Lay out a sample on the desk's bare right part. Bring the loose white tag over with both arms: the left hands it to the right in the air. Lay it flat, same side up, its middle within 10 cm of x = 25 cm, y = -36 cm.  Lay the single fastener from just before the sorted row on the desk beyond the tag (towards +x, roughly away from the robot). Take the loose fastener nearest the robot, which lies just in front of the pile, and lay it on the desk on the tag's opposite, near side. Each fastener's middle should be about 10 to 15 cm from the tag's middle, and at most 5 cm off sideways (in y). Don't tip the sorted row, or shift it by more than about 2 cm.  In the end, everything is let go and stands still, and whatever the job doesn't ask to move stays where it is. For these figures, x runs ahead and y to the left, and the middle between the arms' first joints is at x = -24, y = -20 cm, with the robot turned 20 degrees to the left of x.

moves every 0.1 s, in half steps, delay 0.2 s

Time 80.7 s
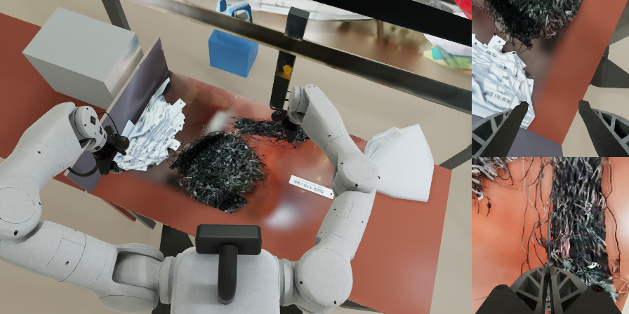C568 R550794389488599502512500599001e581706314 L415749345517598501505500400060e401642277

R664490458506516492500e589450445
R678498429500520494500e594448426
R667508404498524500500e587454417
R636514394496526504500e577462413
R598518402496524506500e556474425
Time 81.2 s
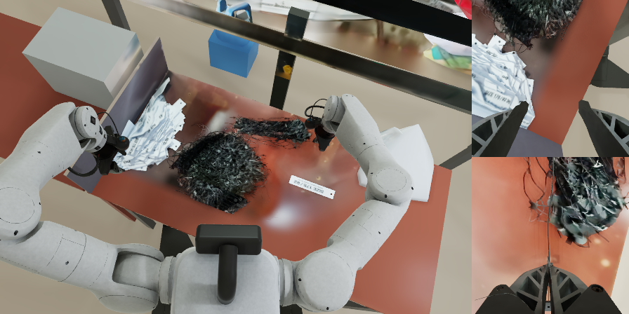C568 R584792379492600505524497597001e597698303 L415749345517598501505500400060e401642277

R550514435498514506500e531486452
R518508471498506504500e513494479
R500502494
hold
hold
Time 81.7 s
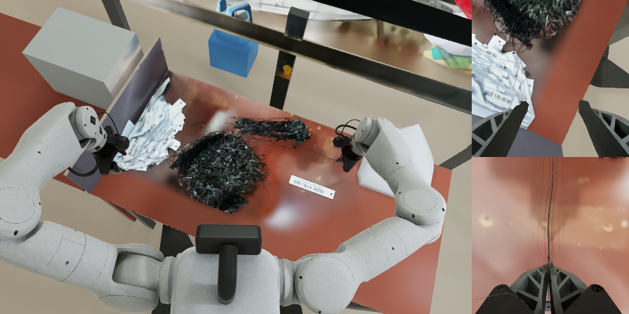C568 R601795363489599505538500593001e608692290 L415749345517598501505500400060e401642277

hold
R500510498
R500518498
R500520498
R500518500
R500518500
R500512500
